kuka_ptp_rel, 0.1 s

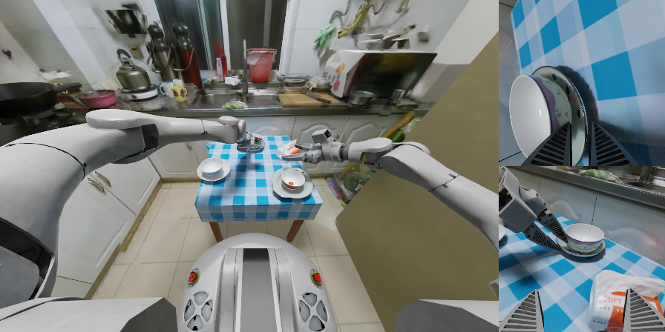R joints -43 -66 -10 -114 48 -32 24, 616 -185 109, 66 57 -49, 71 -69 14, 105. L joints -32 27 100 -86 -8 44 -28, 749 27 33, 65 -16 -74, -72 18 -67, 23. Base. Head 0 42. Camera 41 25 535, 74 0 -67, 0 -100 1

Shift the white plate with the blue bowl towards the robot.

R: PTP_REL {A1 0.16, A2 -0.28, A3 -1.11, A4 -2.22, A5 -1.74, A6 0.00, A7 -0.71}
R: GRIP(95.9)
L: PTP_REL {A1 0.01, A2 0.21, A3 0.00, A4 -0.48, A5 0.00, A6 -0.02, A7 -0.13}
L: GRIP(23.5)
